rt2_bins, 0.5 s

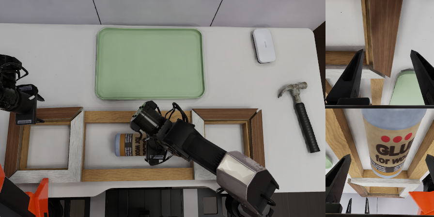R 215 3 91, 2 32 -95, -100 1 -1, 94. L 315 322 85, 2 -14 -99, 100 5 2, 61. Camera 146 1 873, 21 -6 -98, -2 -100 6

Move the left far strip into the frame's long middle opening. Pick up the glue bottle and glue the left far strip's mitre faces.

0 127 140 92 126 130 127 11 126 129 107 128 130 129 201
